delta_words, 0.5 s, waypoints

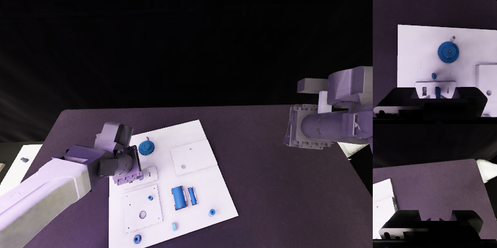R 280 396 216, 7 82 57, 99 -1 -11, 21. L -177 523 159, -2 94 35, 96 -9 28, 26. Camera 565, -2 81 58, 100 3 0

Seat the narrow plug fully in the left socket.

R right 0 close 1 L right 58 up 33 near 58 tipaway 3 tipleft 2 open 6
